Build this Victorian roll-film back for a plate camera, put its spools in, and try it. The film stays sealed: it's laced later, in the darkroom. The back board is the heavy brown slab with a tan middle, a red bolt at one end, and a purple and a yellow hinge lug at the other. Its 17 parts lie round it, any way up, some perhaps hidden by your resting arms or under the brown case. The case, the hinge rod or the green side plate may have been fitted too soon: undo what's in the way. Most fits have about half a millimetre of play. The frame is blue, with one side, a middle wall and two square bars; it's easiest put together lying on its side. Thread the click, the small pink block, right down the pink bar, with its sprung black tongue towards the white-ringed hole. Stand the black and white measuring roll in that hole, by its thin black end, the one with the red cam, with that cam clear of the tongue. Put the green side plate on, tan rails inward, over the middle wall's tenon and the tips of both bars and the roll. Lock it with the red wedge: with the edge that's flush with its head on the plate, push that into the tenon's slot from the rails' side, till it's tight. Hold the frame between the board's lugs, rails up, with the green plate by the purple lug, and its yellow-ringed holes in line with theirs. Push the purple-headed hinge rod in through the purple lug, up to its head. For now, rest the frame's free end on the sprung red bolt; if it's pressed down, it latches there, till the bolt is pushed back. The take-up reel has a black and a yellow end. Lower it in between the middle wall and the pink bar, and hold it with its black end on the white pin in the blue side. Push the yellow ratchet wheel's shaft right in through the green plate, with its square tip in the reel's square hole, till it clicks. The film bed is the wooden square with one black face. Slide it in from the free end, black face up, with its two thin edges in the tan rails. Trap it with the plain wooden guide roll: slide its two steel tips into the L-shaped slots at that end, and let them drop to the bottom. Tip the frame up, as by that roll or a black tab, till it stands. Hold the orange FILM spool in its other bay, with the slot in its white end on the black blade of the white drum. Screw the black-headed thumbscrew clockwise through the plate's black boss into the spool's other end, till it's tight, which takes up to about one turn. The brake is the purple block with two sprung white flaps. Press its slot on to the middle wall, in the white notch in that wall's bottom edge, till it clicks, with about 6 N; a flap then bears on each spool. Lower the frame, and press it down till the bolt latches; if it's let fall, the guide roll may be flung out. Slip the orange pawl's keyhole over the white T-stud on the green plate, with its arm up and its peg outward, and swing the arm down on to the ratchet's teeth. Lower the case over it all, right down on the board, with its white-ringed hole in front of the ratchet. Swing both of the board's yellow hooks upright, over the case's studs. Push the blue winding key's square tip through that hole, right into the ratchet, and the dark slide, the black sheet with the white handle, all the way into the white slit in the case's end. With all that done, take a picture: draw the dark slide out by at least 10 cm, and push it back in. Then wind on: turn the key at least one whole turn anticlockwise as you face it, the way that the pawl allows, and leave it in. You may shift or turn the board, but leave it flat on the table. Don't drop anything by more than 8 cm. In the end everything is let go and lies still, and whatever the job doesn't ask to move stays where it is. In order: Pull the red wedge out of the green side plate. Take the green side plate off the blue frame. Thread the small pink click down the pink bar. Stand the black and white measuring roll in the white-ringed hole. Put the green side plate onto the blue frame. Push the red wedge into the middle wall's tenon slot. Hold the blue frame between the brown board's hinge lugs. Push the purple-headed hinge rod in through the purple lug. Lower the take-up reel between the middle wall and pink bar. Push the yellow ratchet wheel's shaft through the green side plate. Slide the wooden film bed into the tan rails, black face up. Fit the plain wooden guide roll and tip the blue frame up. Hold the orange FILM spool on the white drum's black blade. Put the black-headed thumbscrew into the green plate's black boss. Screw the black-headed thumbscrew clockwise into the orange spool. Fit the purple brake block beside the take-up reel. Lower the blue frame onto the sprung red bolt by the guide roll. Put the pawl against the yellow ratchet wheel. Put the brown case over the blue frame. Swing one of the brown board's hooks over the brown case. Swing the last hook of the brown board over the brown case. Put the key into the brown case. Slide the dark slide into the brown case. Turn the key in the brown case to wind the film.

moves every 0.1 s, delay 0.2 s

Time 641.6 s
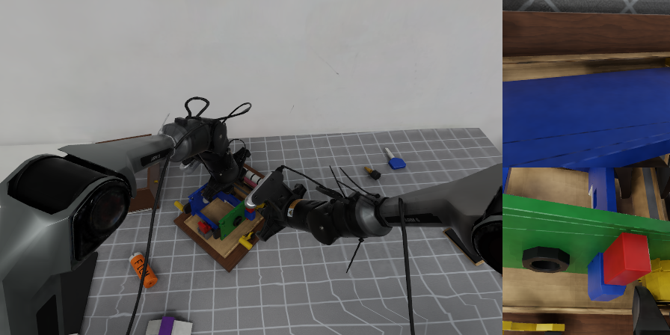C549 R503636341454570555566485574018 L483637354517597519563475573019

L502500499
L502500499
L503504493498501500491
L502504493498501501491
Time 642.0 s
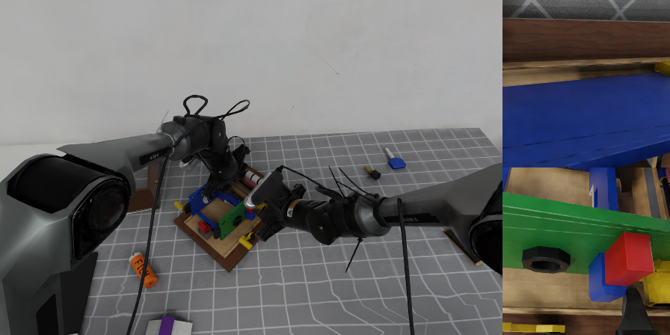C549 R502636342454570555566484574030 L483636355518596521562473574032

L503503494498501501495
L504502496
L504502496
L503502497
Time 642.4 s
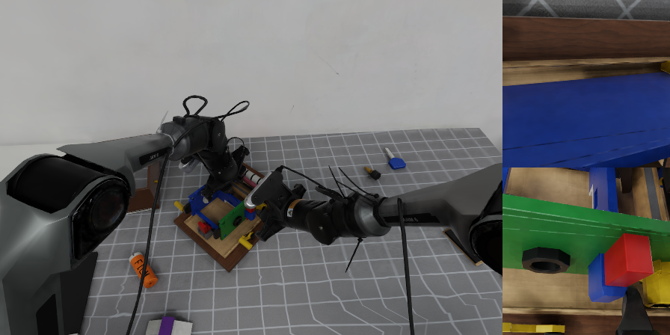C549 R502636342454570555566485574030 L483637355517597519562474574023

L502502497
L502501497
L502500498
L501500498
L501500498
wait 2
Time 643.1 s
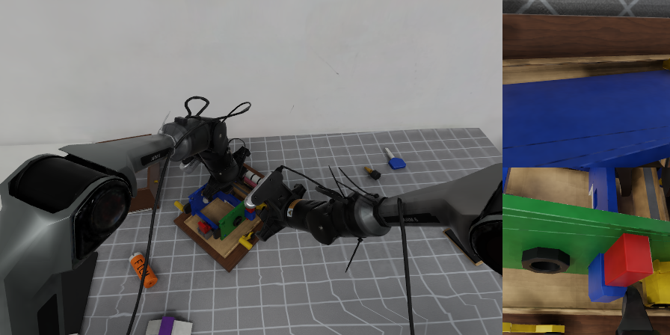C549 R502636342454570555566485574030 L483637354517597519563475574023

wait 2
R504495496 L500491500
R507490492 L500483500
R518487491500501498540 L496471497501500500500
R527488493499502497540 L492461495503500500500
R536497502497503495540 L485458489506500501500
R540503510496505493533 L478462483508500502500
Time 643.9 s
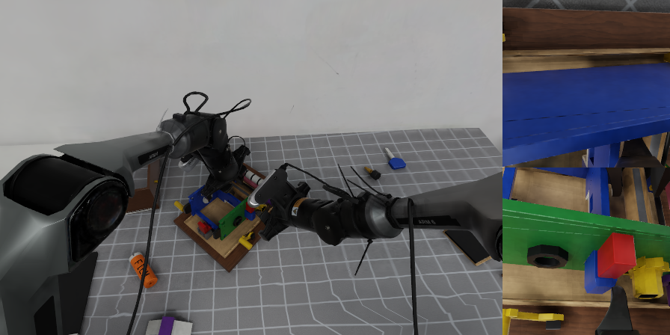C549 R505632340455569556566484573055 L483633353516597517563476574023

R543508515496506492520 L474469479508500502500
R544509513496505492506 L473472479509500502500
R545509512496506493500 L473472480510500502500
R545509511496506493500 L472472481510500502500
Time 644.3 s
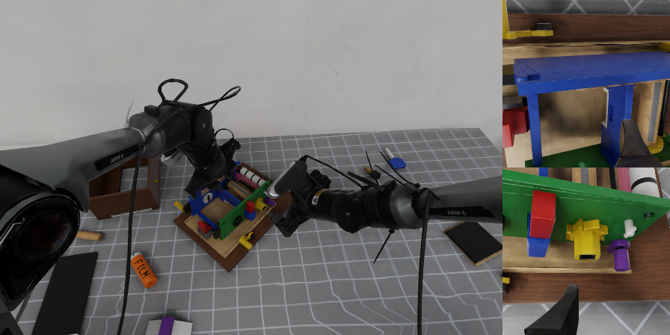C549 R517631344462573557569481570097 L477622346514596522564474572023

R545509510496505493500 L471472481510500502500
R545508508495505493500 L470473480510500502500
R546508506494505494500 L471474479511500502500
R546508504494505494500 L471474479511500502500
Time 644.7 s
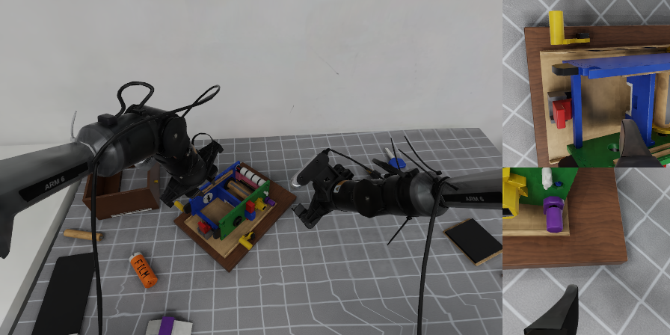C549 R532632348471577557572478566097 L469613337512595530566470569023

R546508502494506494500 L471474479511501503500
R546508500494505494500 L471474479510501503500
R546508498493505494500 L471475478510501503500
R547508496493505494500 L470475477510501503500
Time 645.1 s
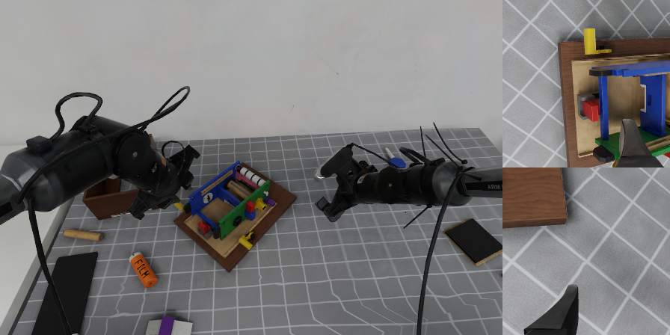C549 R546634351479581555576478562097 L460605329509592539567465566023

R547507495493505495500 L470477476509501504500
R547507493493505496500 L469477475509501504500
R546507491492504496500 L469478474509501504500
R545507489492505497500 L469478474509501504500
